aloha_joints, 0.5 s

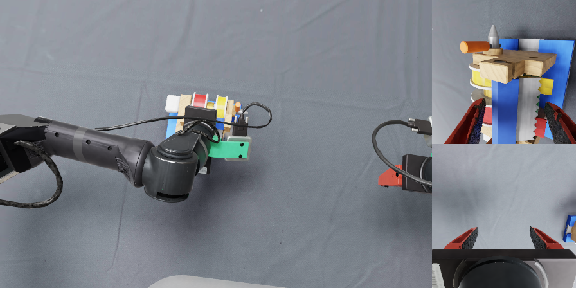R joints 38 122 -46 -2 -80 77, 333 -247 186, 1 18 -98, 2 98 18, 80. L joints -18 154 -53 56 90 -5, 420 78 105, 49 -15 -86, -87 3 -50, 50. Camera 206 41 921, 22 2 -97, 9 -100 0
[-0.307, 2.691, -0.926, 0.973, 1.568, -0.094, 0.51, 0.667, 2.126, -0.806, -0.035, -1.389, 1.346, 0.82]

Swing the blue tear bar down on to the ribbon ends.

[-0.337, 2.684, -0.900, 0.941, 1.584, -0.112, 0.51, 0.667, 2.126, -0.806, -0.035, -1.389, 1.346, 0.82]
